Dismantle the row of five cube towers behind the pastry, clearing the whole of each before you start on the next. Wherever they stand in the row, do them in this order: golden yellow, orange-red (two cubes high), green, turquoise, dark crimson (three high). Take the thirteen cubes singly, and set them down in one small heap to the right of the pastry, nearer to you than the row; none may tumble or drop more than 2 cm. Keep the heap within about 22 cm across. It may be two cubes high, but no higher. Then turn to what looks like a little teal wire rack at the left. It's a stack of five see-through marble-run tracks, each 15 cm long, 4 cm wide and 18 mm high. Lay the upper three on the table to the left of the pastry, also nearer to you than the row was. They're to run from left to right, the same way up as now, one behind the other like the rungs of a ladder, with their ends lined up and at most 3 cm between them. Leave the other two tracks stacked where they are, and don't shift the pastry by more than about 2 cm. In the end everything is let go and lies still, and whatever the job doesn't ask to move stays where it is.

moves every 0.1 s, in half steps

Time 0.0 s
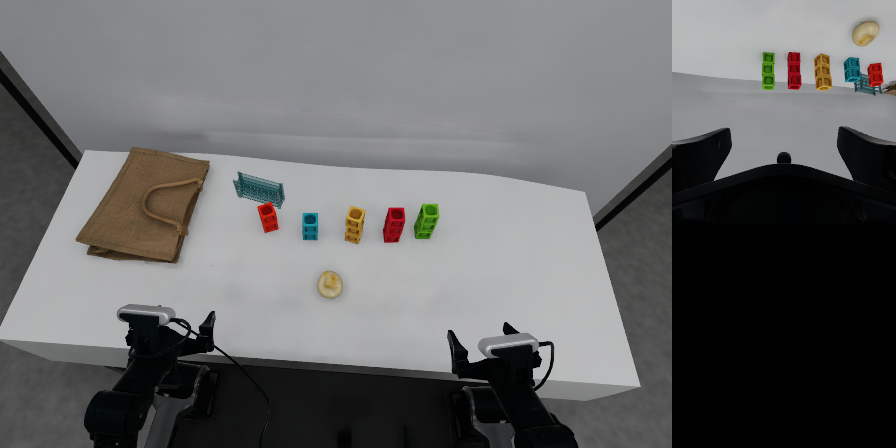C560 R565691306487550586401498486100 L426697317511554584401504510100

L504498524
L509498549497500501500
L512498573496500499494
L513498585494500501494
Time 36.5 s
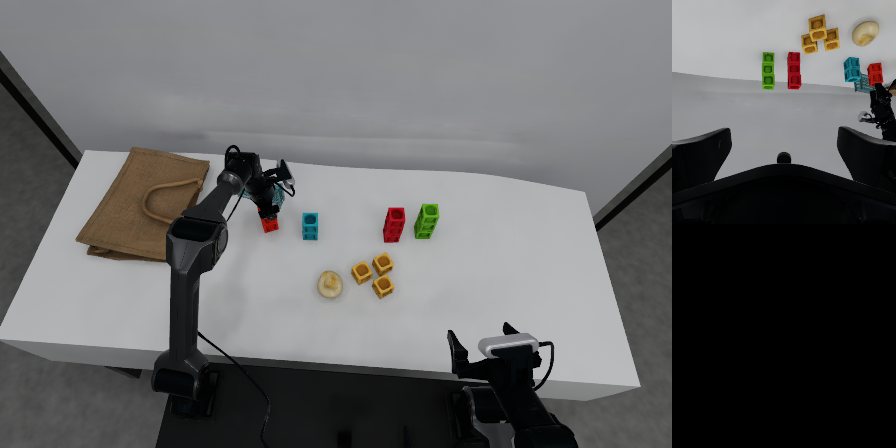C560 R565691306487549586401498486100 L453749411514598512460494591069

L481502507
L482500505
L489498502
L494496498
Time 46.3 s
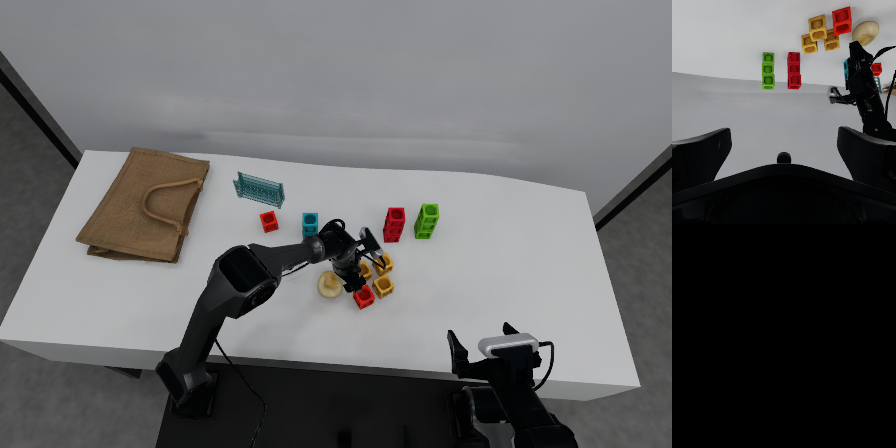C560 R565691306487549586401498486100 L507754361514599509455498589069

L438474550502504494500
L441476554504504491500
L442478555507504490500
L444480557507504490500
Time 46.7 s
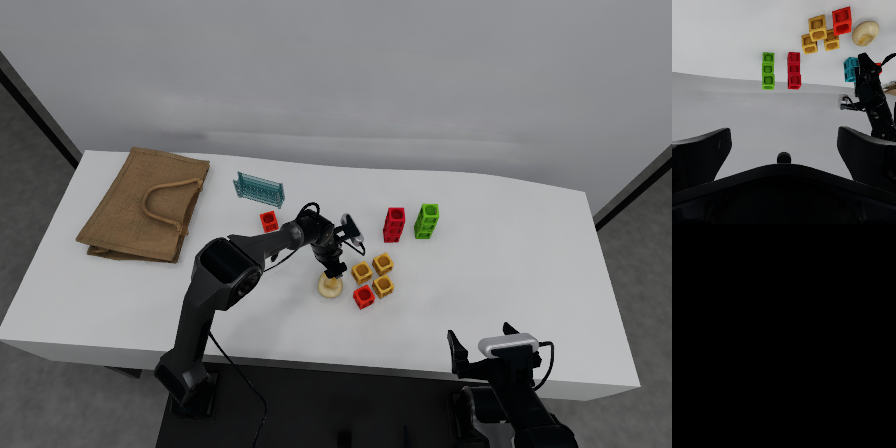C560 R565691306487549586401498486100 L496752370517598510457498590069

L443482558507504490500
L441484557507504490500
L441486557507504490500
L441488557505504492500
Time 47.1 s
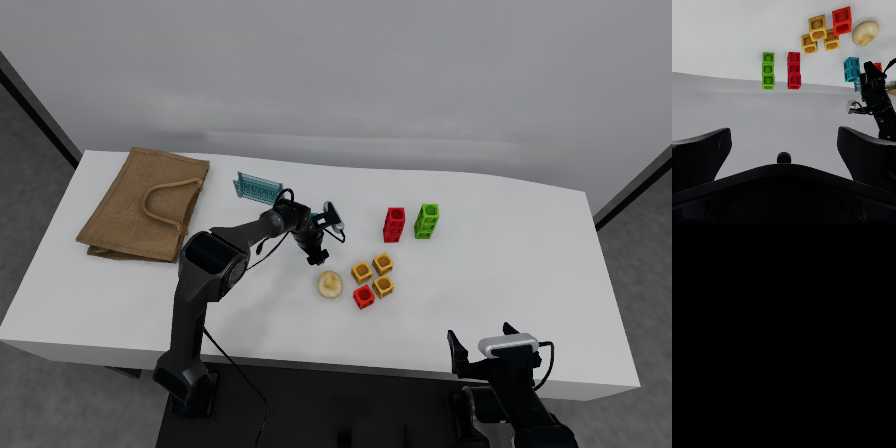C560 R565691306487549586401498486100 L486752379521597512459497591069

L441488557507504490500
L443490558507504490500
L443490561507504490500
L445494562507504490500
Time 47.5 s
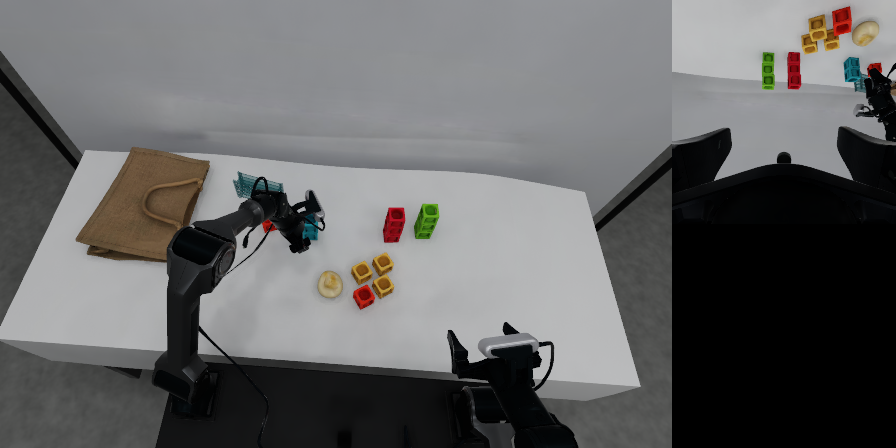C560 R565691306487549586401498486100 L475751388525596515460496592069

L443496561505504492500
L443500558503506492500
L442500555503506492500
L443504551500504493500
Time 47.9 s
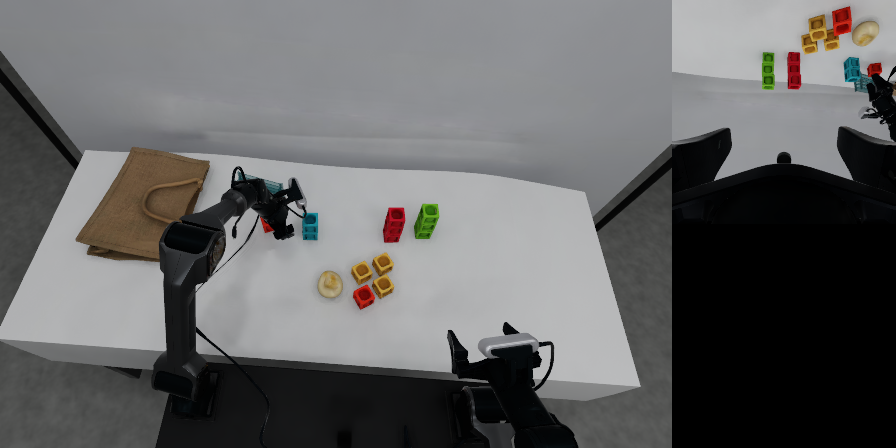C560 R565691306487549586401498486100 L465752399529594518462494592069

L444506549500504493500
L465502532499504494500
L470504528499504494500
L473506527499502494500
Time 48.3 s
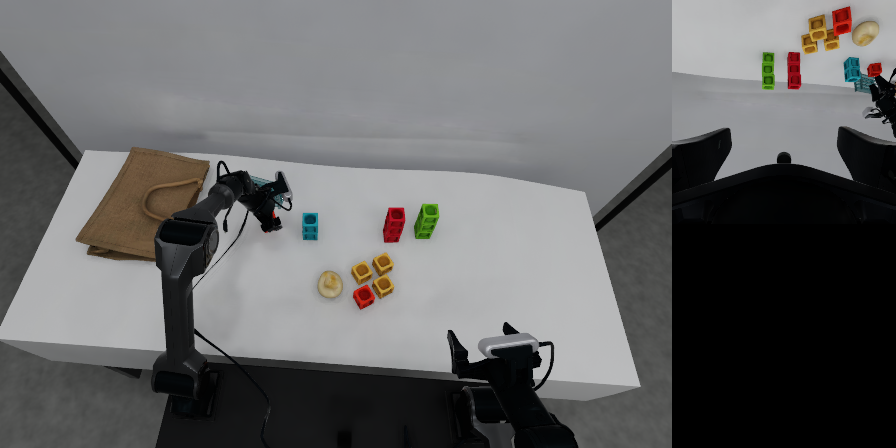C560 R565691306487549586401498486100 L457754406530594518463494593069

L473508527499502494500
L479504517
L486506515
L491510511
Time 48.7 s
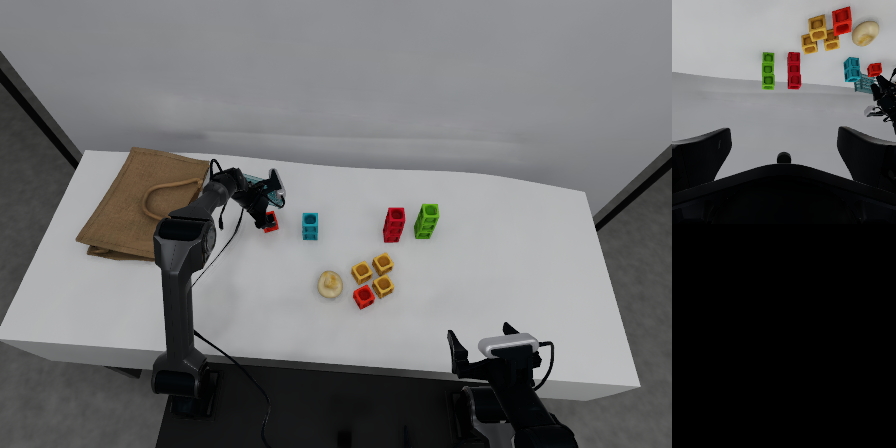C560 R565691306487549586401498486100 L452757409531593519463494593069

L495510508
L496510507
L495506508
L493504510
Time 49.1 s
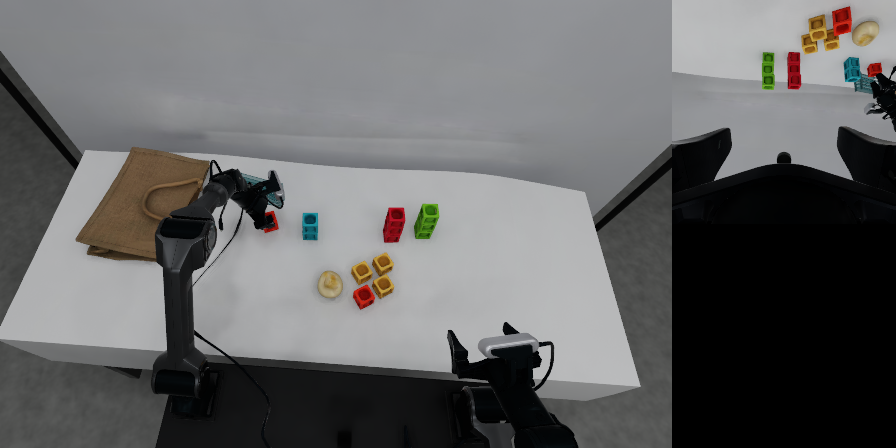C560 R565691306487549586401498486100 L451760410531593518464494593069

L493504510
L496504509
L499500504
L503496502
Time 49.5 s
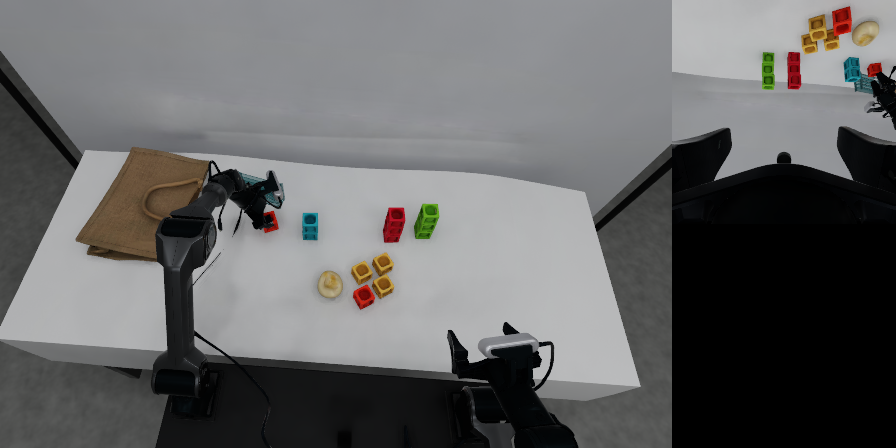C560 R565691306487549586401498486100 L450761411531593518464494593069

L503492502
L504492501
L504492501
L504492501
L503492502
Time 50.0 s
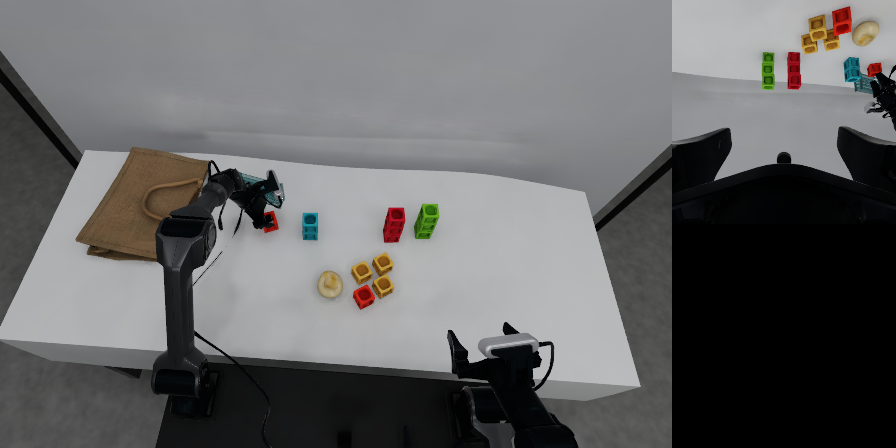C560 R565691306487549586401498486100 L451761411532593518464495593069

L502496501
hold
hold
hold
L500518500497500501500
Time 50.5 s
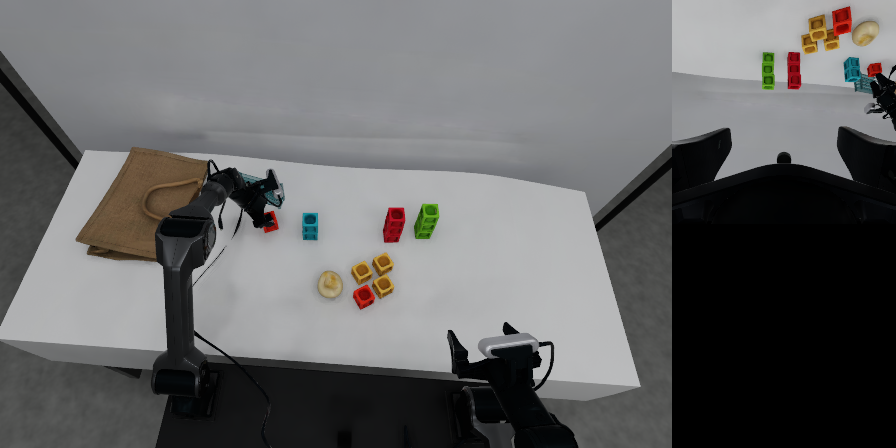C560 R565691306487549586401498486100 L451761411533593518464495593069

L500530500496502502500
L500538500
L499526497
L500520500497502501500
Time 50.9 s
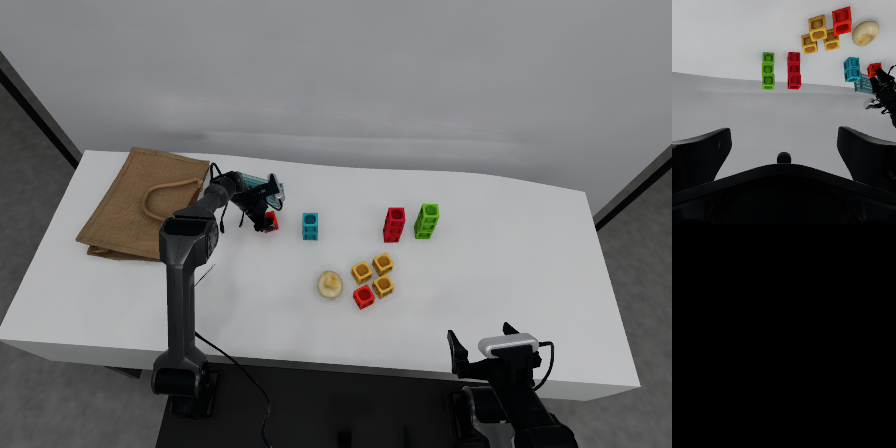C560 R565691306487549586401498486100 L451766411532593515464498593069

L499518504
L499520504
L500520500497500501500
L499518502
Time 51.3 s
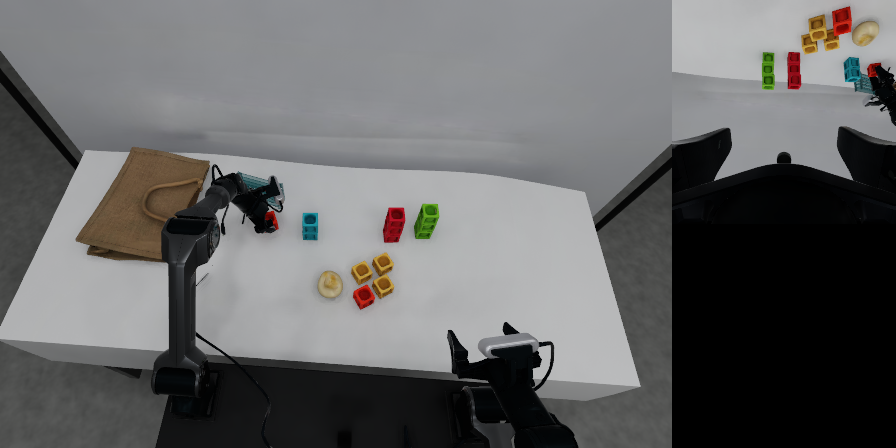C560 R565691306487549586401498486100 L451769411533594513465499594069

L499516502499500502500
L499512502
L499508502
hold
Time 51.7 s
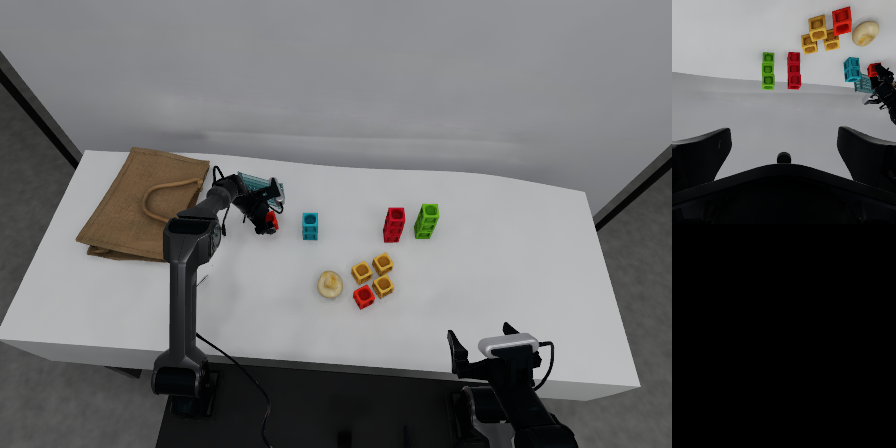C560 R565691306487549586401498486100 L451771411532594513465500594069

hold
hold
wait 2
L499500502499500502460
L499500502499500502460
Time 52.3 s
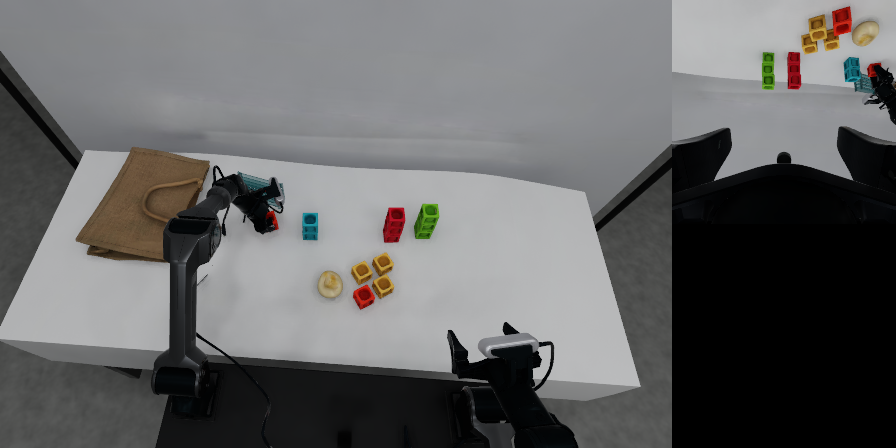C560 R565691306487549586401498486100 L451771411532594513465499594049

L498500499499498502474
L499500497498498499485
L499502497498500499485
L499502497500500500485
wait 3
L499476497
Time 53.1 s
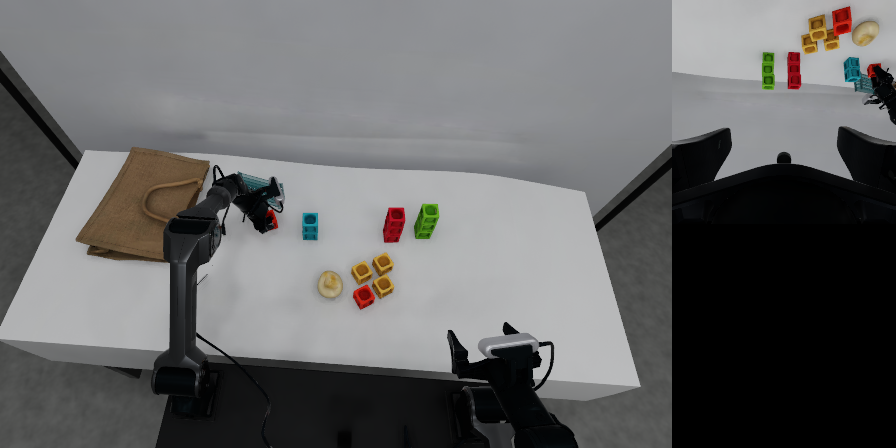C560 R565691306487549586401498486100 L450771411532594513464499593044

L501450496
L512416493
L522390493
L541390484500498500490
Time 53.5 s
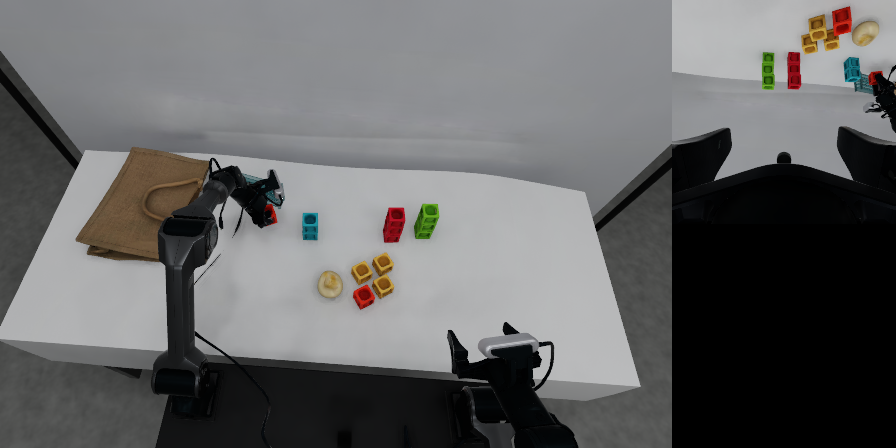C560 R565691306487549586401498486100 L452759410532594513464499593044

L559402476
L569424468500498500490
L570440467
L570452467500496500490
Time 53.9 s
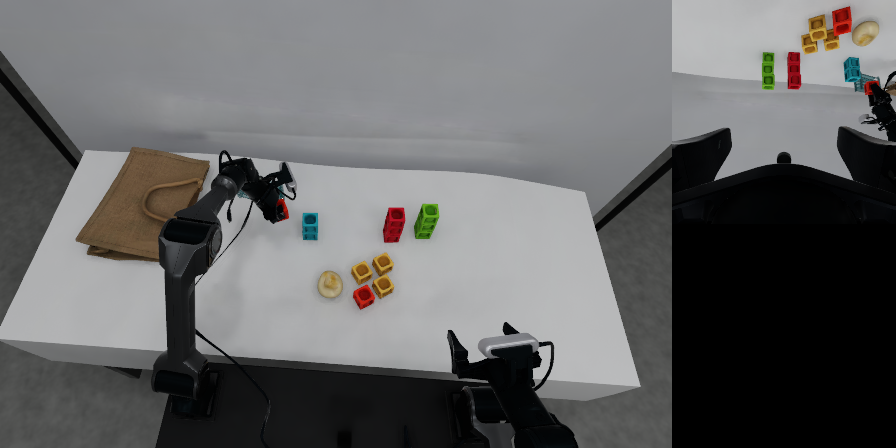C560 R565691306487549586401498486100 L462747406532594513463500593044

L571458468
L574462467
L576466468
L577470469503496499490
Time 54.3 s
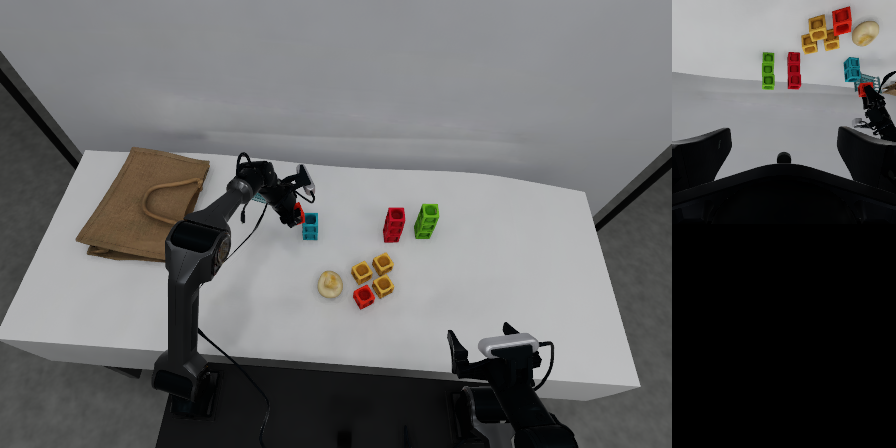C560 R565691306487549586401498486100 L474743399531594512462501593044

L577474469
L579476470504494498490
L580478473504494498490
L581480474506494499490
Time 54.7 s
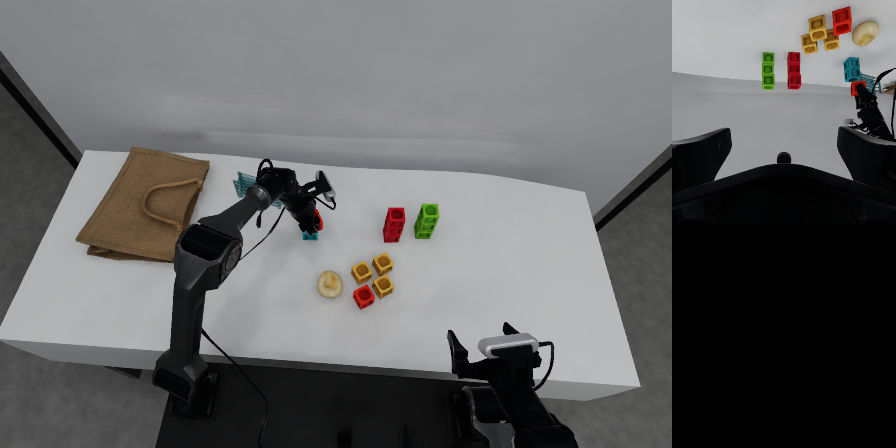C560 R565691306487549586401498486100 L486741392530595510461503592044

L581480474506496499490
L582480477507496497490
L582480480508496495490
L584482481508494495490
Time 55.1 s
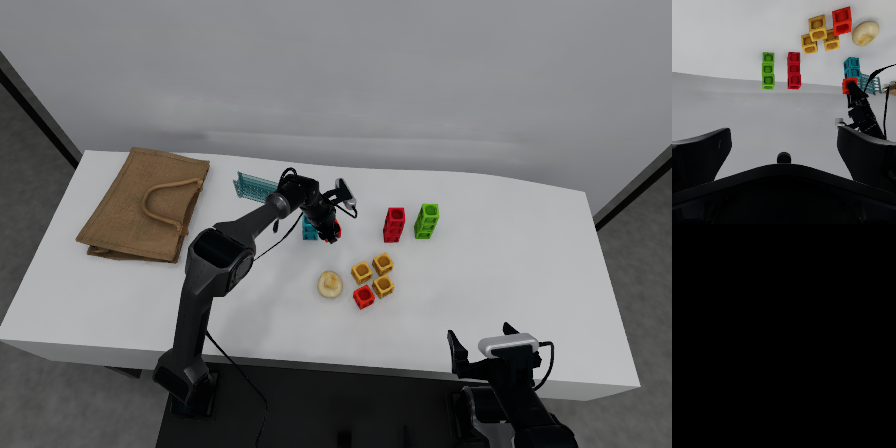C560 R565691306487549586401498486100 L499740386530595511459502591044

L587486480508494495490
L585492479507494497490
L586496478507496497490
L585498477505496496490
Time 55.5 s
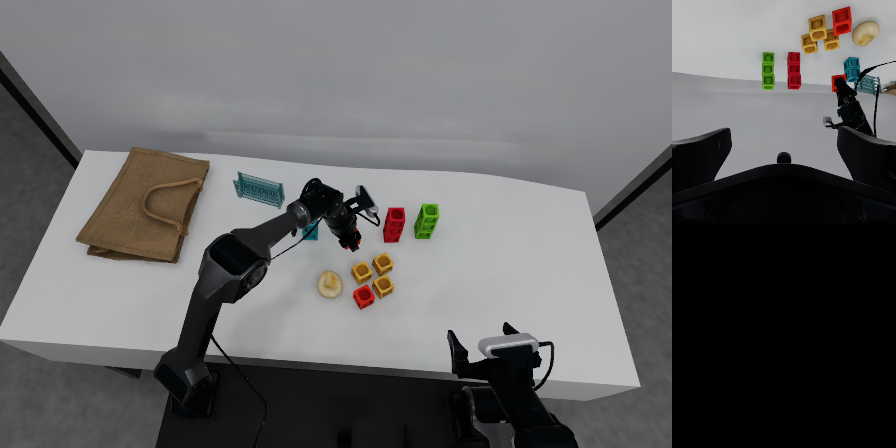C560 R565691306487549586401498486100 L511740381529595512458501591044

L585500477505496496490
L585502477505496496490
L586504475505496496490
L584510474504496498490
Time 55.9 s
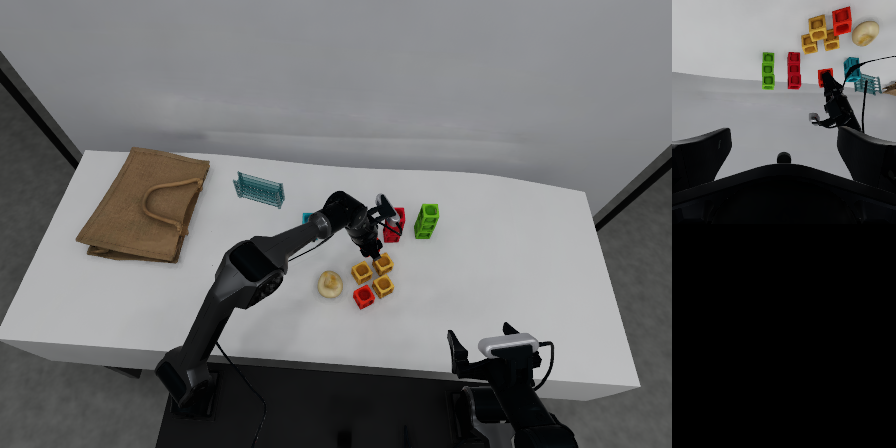C560 R565691306487549586401498486100 L525742376530594514456501590044

L581514472
L576520471502496497490
L576524471
L572532473
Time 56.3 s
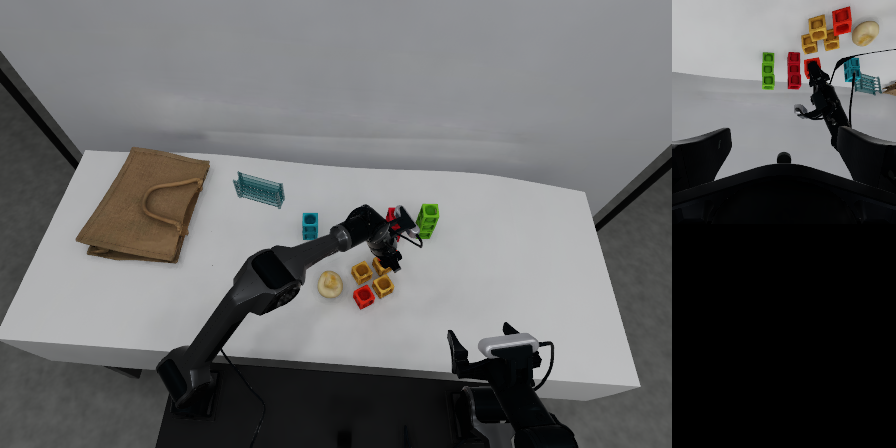C560 R565691306487549586401498486100 L536747371530594514455501589044

L571536475
L562546478503496499490
L555552481
L541556489
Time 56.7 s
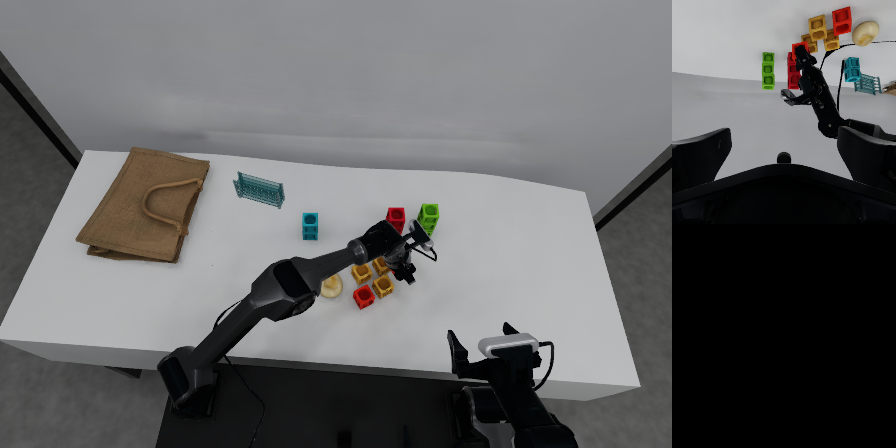C560 R565691306487549586401498486100 L545757366529595515454500589044

L530552494
L524542499
L523518505504498493490
L522510507505500492490
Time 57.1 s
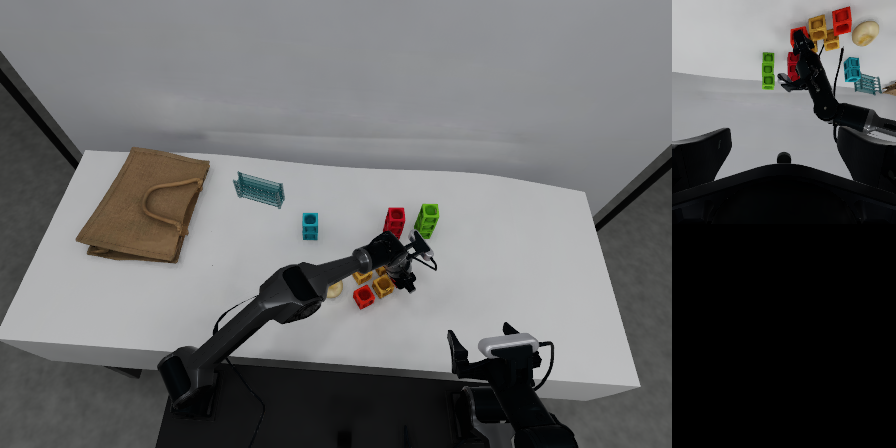C560 R565691306487549586401498486100 L546766365527595514453501588044

L522506507505500492490
L522508507505500492490
L518512505504500493490
L517510504504500493490
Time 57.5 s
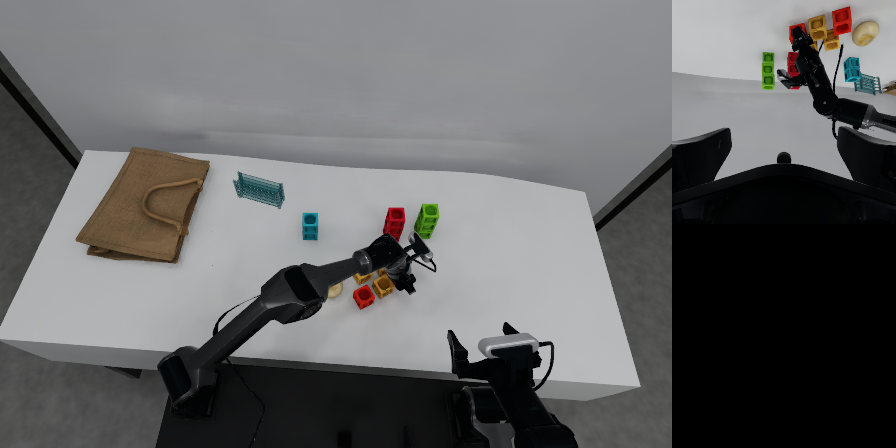C560 R565691306487549586401498486100 L547769365528595514453500588044

L516508505506500494490
L516508505506500494490
L515508503503500495490
L513504502
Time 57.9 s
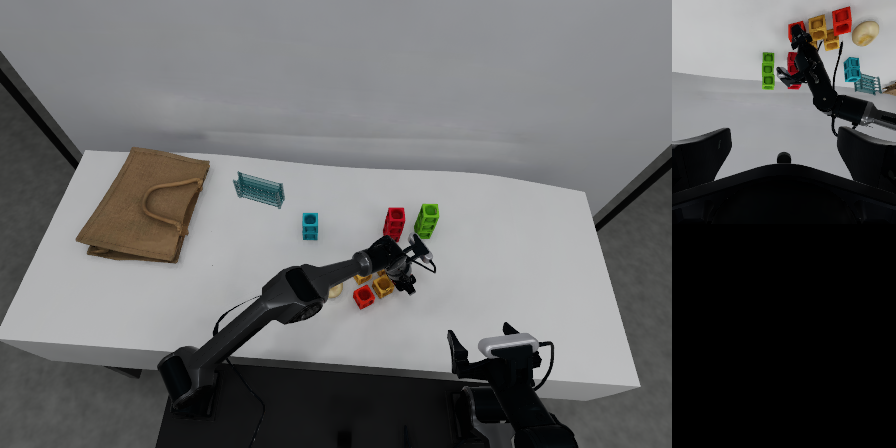C560 R565691306487549586401498486100 L547770366529595515452500588044

L513500502
L512500500
L511500502
L510500499
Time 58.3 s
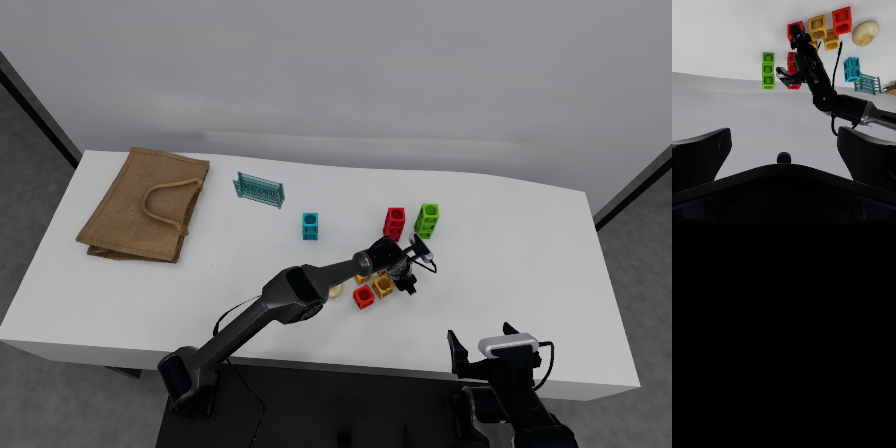C560 R565691306487549586401498486100 L548770366530594516453500588044

L507500500
L506500499501500498514
L503502499500500500509
hold
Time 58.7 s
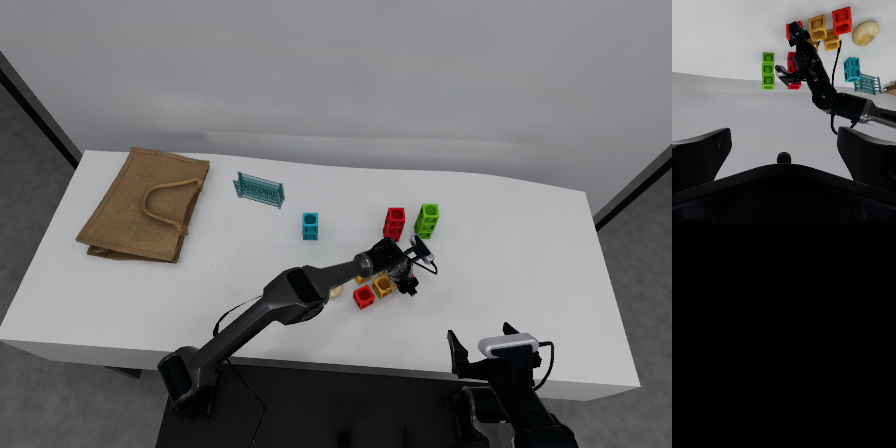C560 R565691306487549586401498486100 L549772365530594516453500588053

L501496503
L501492503
L501492503
L499492502
L499492502
L499494502
L499494502
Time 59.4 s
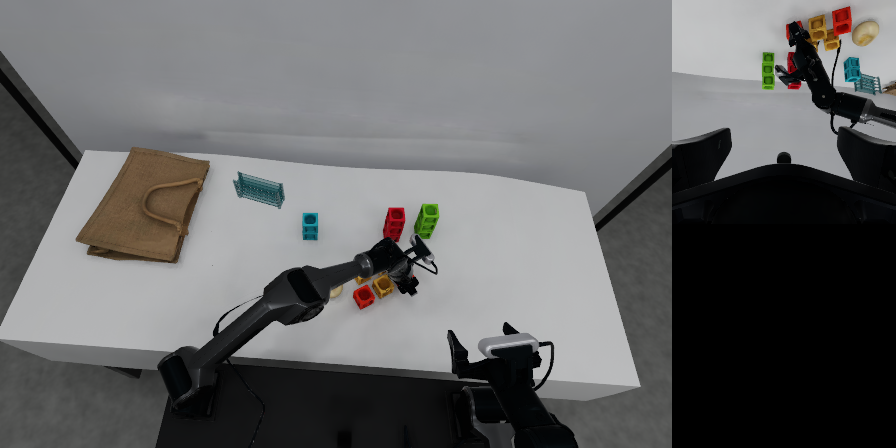C560 R565691306487549586401498486100 L549771366530594516453500588053

hold
hold
hold
hold
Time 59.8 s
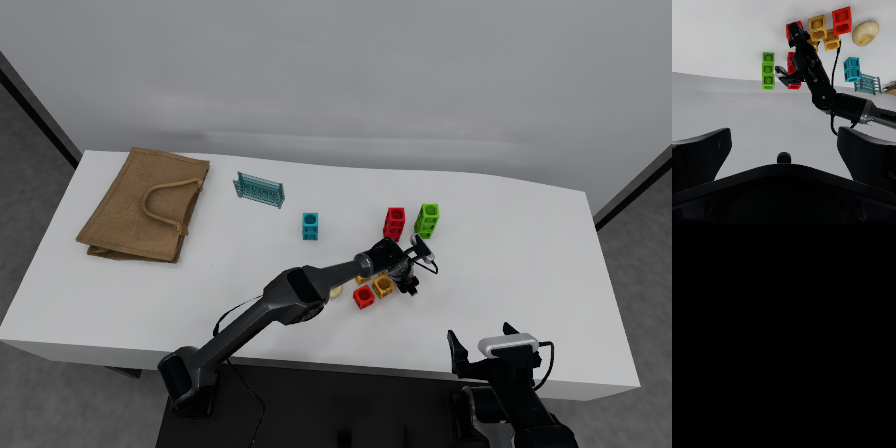C560 R565691306487549586401498486100 L549771366530594516453500588053

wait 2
R500498526 L497476501
R500498550496500499500 L497452501
R500498569493500500491 L484432502500496500506
R500500574491498499491 L470424502500492500506
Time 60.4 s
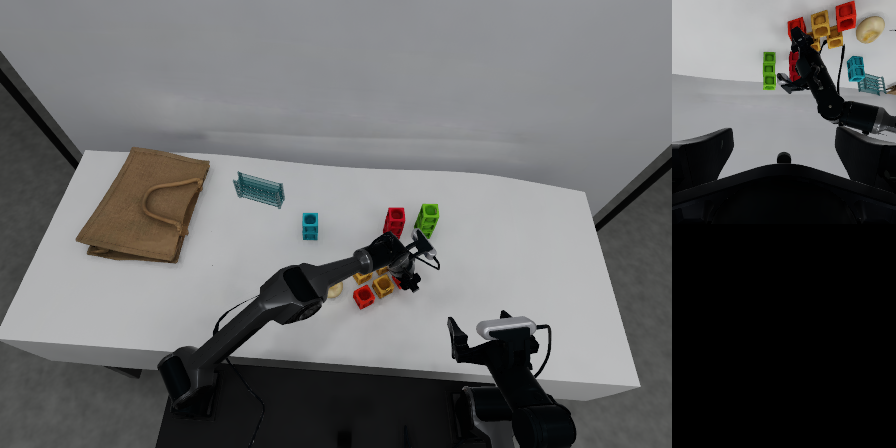C560 R566690314488552584401497487094 L548762365530594516452500588056

R498500561492498497500 L467440503499492502500
R499504567489500498487 L453452505498490503509
R503504576486500496487 L438458507498486503509
R502498559492500497494 L452476504498490503500
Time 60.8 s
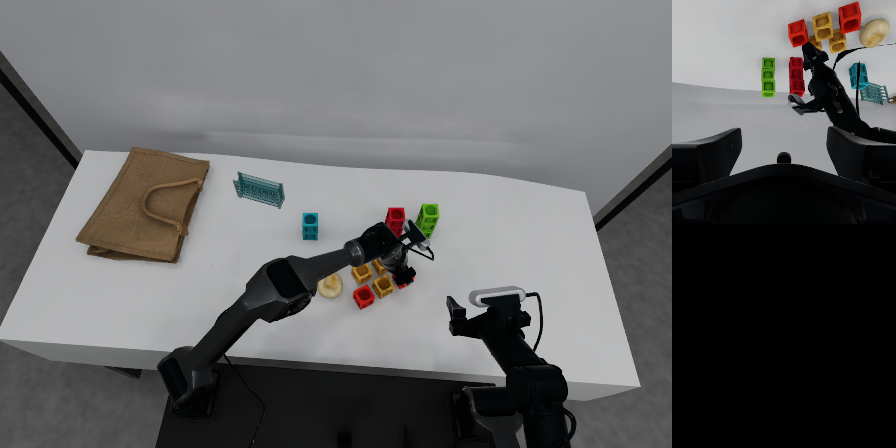C560 R565692324487559580401497486079 L541753366528595517447500585066

R504496563492500497490 L451476509499488502500
R506500571489500498490 L445474512500486500500
R509502585485500497495 L433472511500482500500
R511500589483500496500 L428472515500480500500
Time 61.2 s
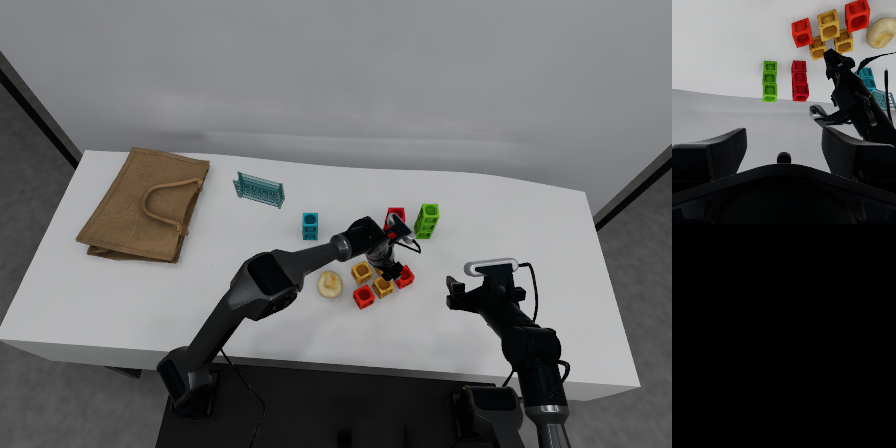C560 R566693336488566574401497486070 L530748367525595518440500580066

R511502589483500496500 L427474517500478500500
R511508589482502495500 L425478516500478500500
R510514588480502494500 L424480515500478500500
R507516588479504496500 L424482515500478500500
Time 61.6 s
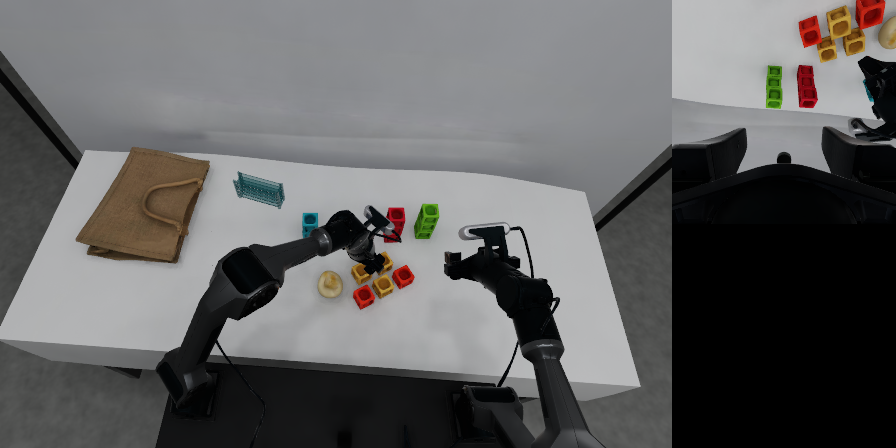C560 R567696350490575565401498487070 L517743368521596520431500572066

R504520586479506496500 L424484515500478500500
R503524583476506496500 L424486515500478500500
R501526579476506496500 L422488513500478500500
R502530578473506497500 L422488513500478500500
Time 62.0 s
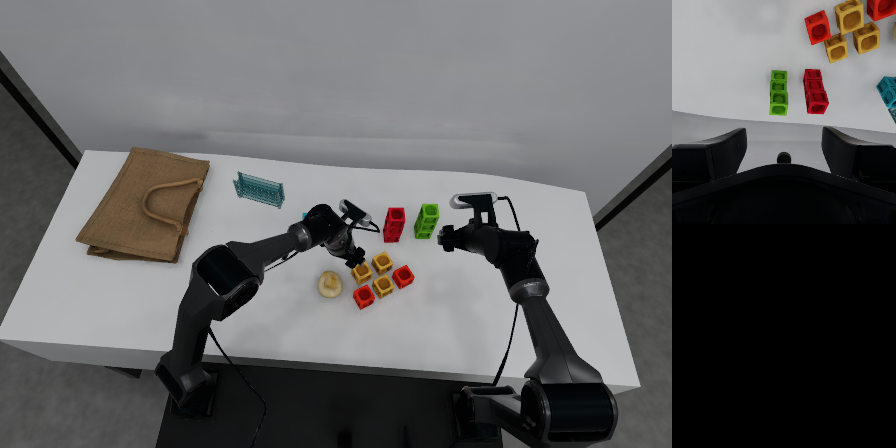C560 R568700365493584554400498491070 L504740370517596521422500563066

R500536577473506497500 L422488513500478500500
R500538574473506497500 L422488513500480500500
R499540571475506498500 L422490513500480500500
R498542568475506498500 L422490513500482500500
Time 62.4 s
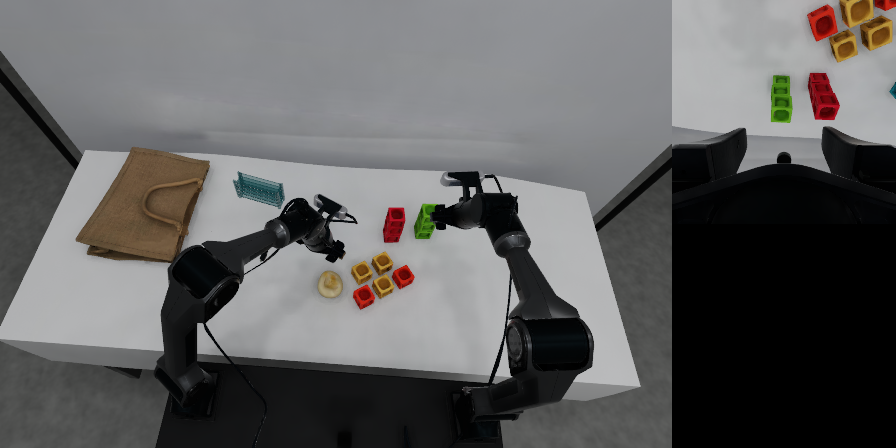C560 R567707378496591542400498494070 L490737372513597522415500553066

R499546567475506498500 L422490513500484500500
R499548564475506498500 L421490515500486500500
R498552561478506497500 L422492513500488500500
R498556558479506499500 L421494511500490500500
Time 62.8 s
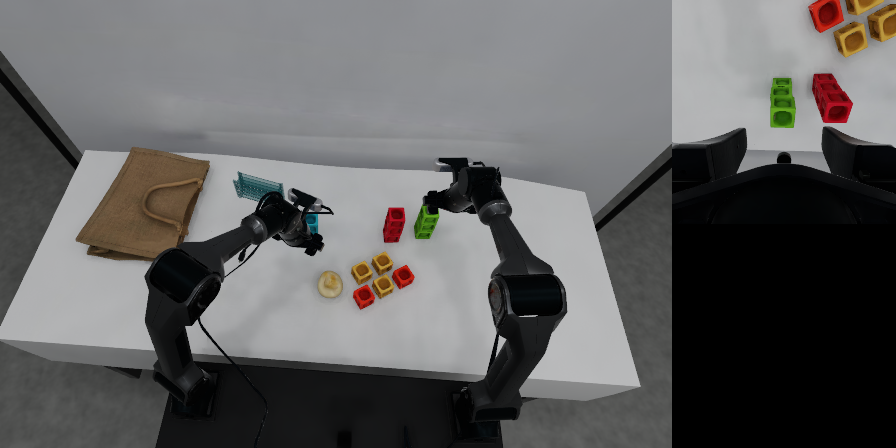C560 R567716390497595531400498498070 L476734374510597523410499544066

R497558555482504498500 L422500509
R499560552482504498500 L424506510
R499558545485504497500 L452508507
R500552536488502500500 L481508504
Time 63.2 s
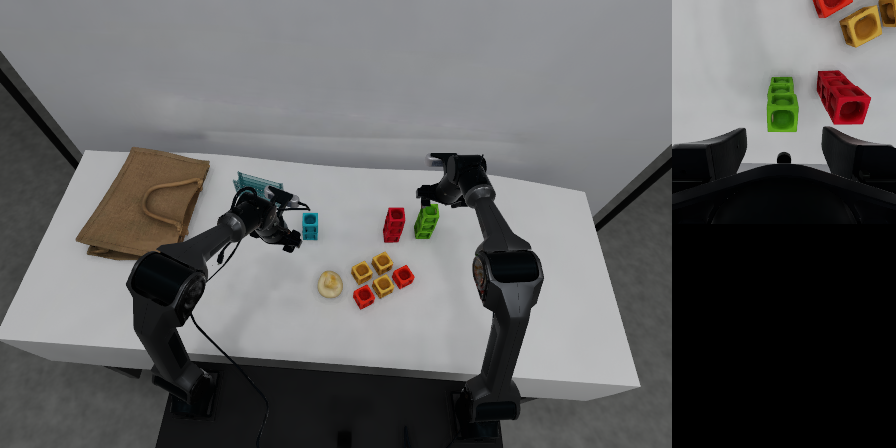C560 R566726399498597522400498500070 L464734376509597523409499542066

R500544529491502499500 L502506501
R501526517 L507504500
R500520512 L506504502
R501518510 L506504502
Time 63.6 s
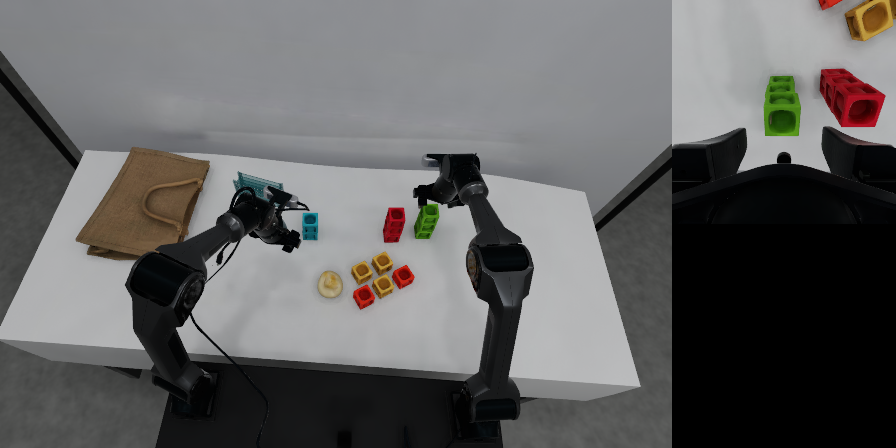C560 R566732402498598520400498500070 L464734376510597523409499542066

R500518512 L504504501
R501518510 L503504499
R500514512
R501512513
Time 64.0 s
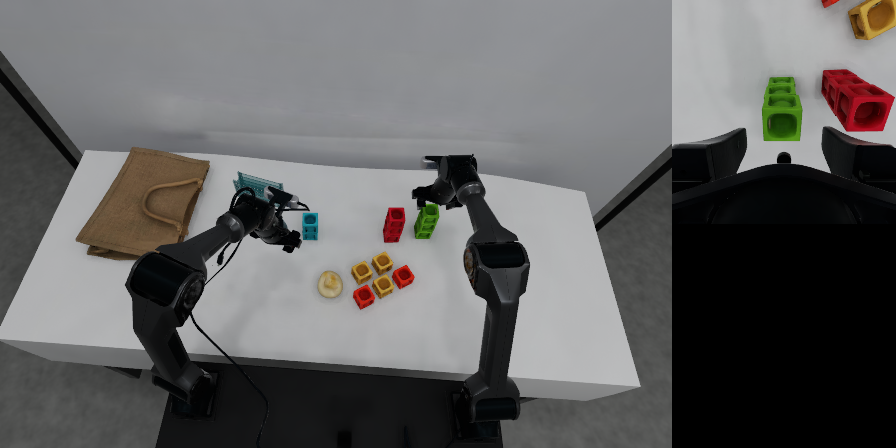C560 R566735403498598518400498500070 L464734376511597524410500543066

R500510514
R501512513
R501506510
R500502507
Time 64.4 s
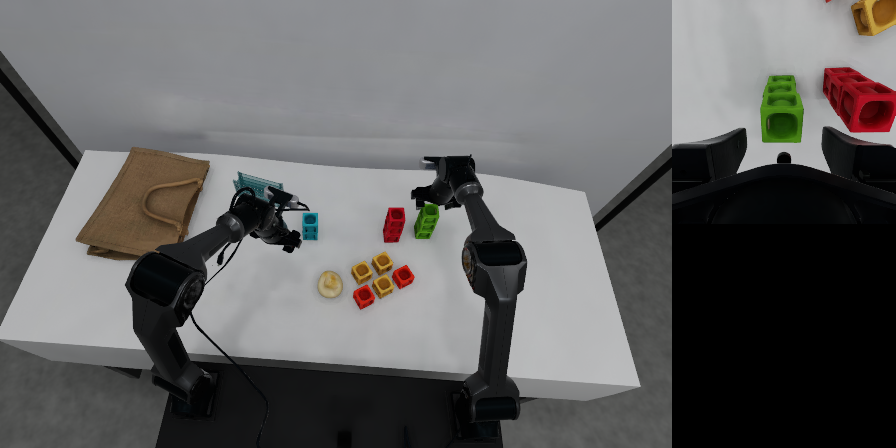C560 R566738405498598518400498500070 L465734376511597524410500543066

R499498504
R499496504
R499496504
R499496504
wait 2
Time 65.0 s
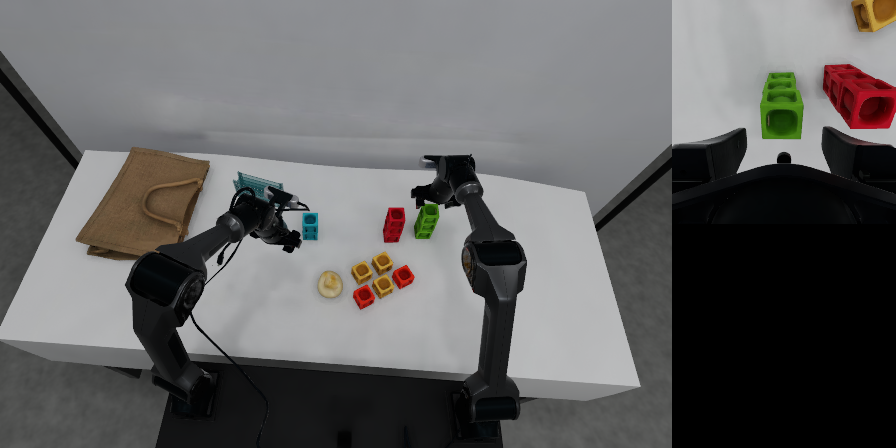C560 R566737405498598519400498501070 L465734376511597524410500543066

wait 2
R502518497498500499500
R502532497496500499500
R501542496493498500500
R502534494493498500500
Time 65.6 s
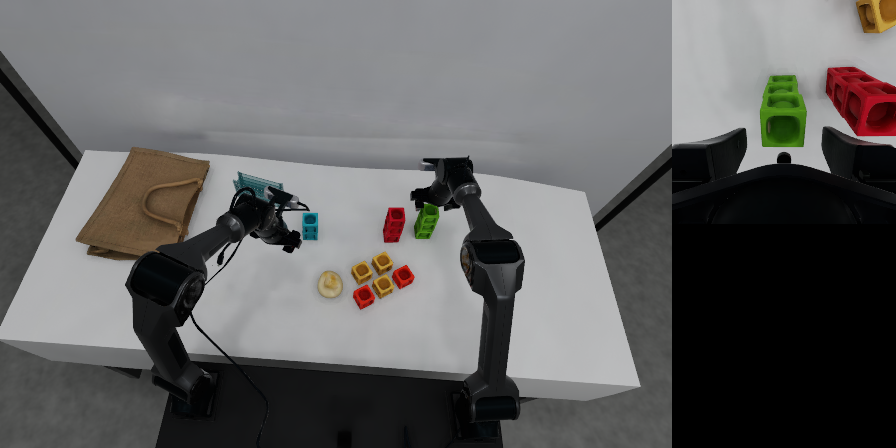C560 R566741405499599517400499501070 L465734376511597523410500543066

R501528496
R499520497
R498520499497500501500
R499524497
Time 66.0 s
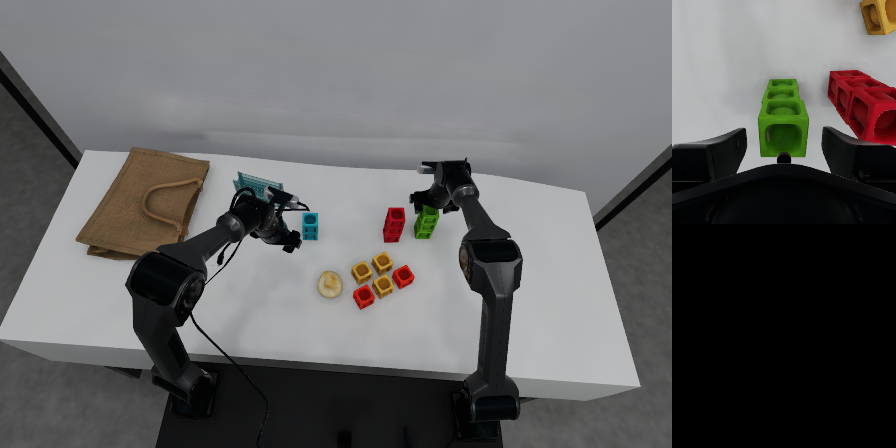C560 R566745405499599516400499501070 L465734376511597523410500543066

R498524496
R499520497497498501500
R498516499
R498510499
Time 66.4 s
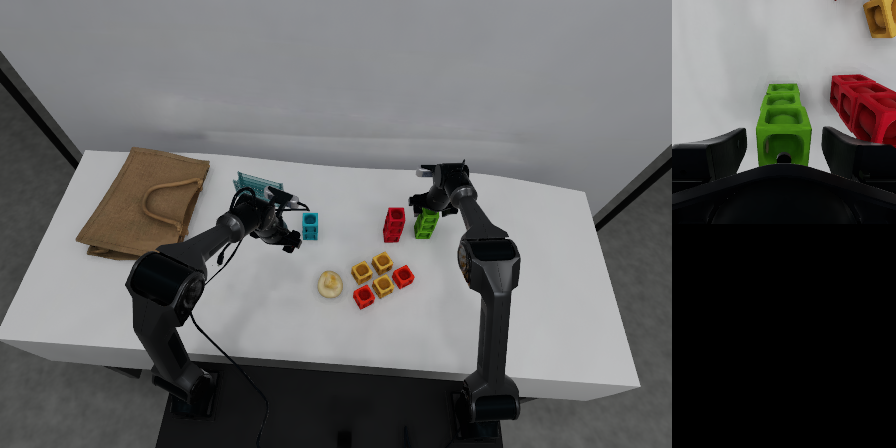C560 R566748405499599515400499501070 L465734376511597523410500543066

R498506499
R498504499
R498504499
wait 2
R498502499497500501460
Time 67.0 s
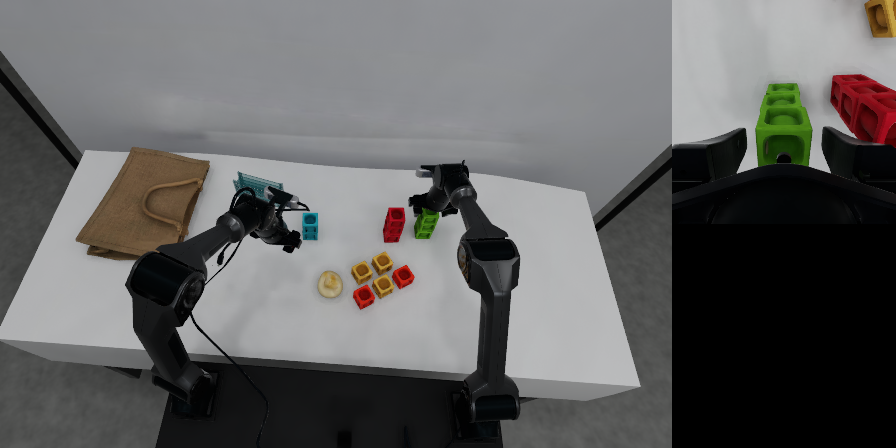C560 R566748405499599515400499500062 L465734376511597523410500543066

R499502497497500501460
R499500497497500501473
R499498497500500500485
R499498497500500500485
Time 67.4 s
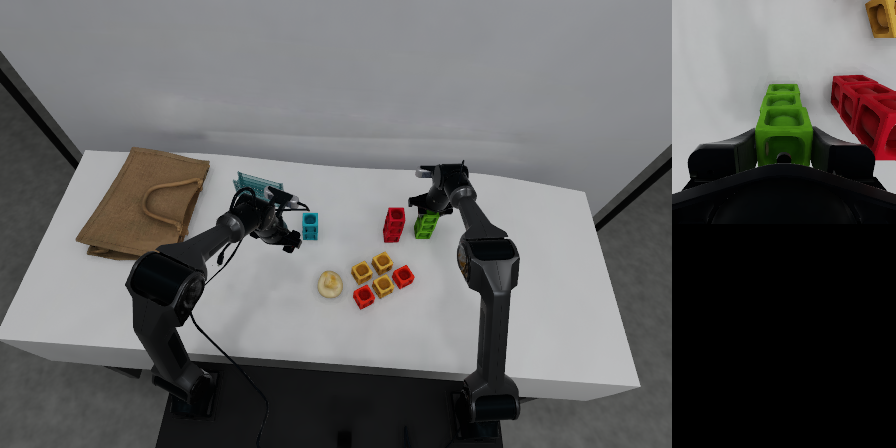C560 R566748405499599514400499500043 L465734376511597523410500543066

R499498497498500499485
R499472494
R499446494
R494432477500498500490
R487424461504494501490
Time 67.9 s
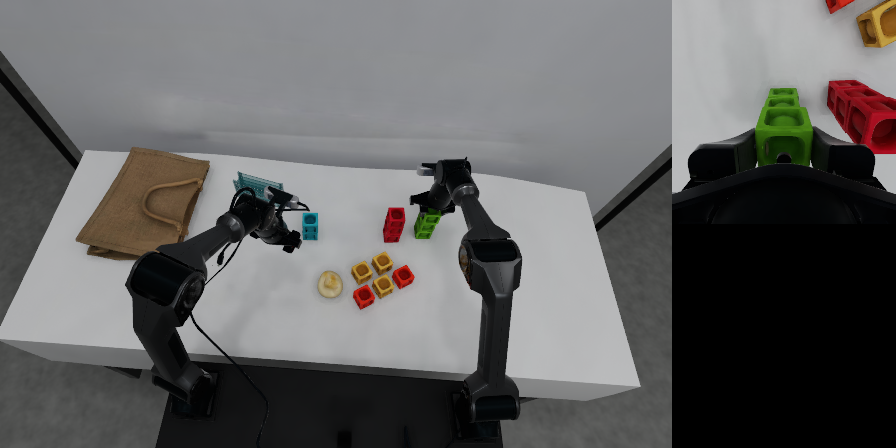C560 R566742402499599512400499500043 L465734376511597523410500543066

R479446441504490501490
R475470429503486499490
R472490426504484501490
R472498426504482501490
